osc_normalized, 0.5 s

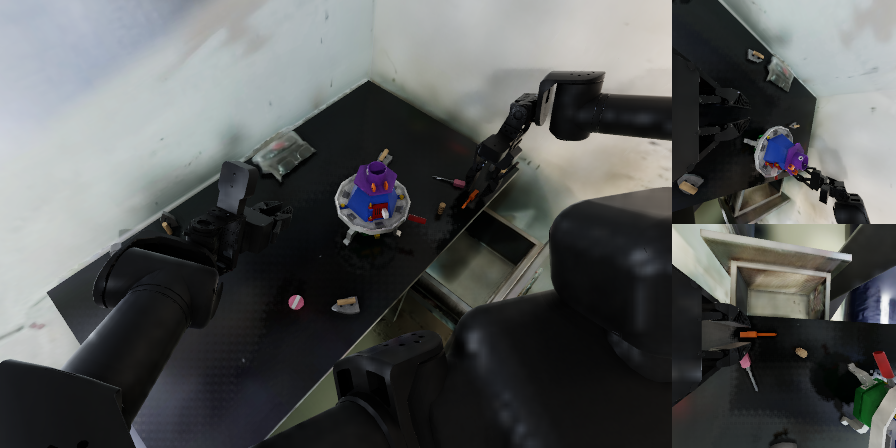R 486 -169 21, -14 20 -97, 81 58 0, 28. L 415 336 165, 62 -53 -58, -64 -76 1, 17. Camera -29 326 767, 54 -12 -83, -21 -98 1

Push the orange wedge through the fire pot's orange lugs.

[-0.002, 0.002, -0.001, 0.000, 0.000, 0.000, 1.00, 0.000, 0.000, 0.000, 0.000, 0.000, 0.000, 0.62]
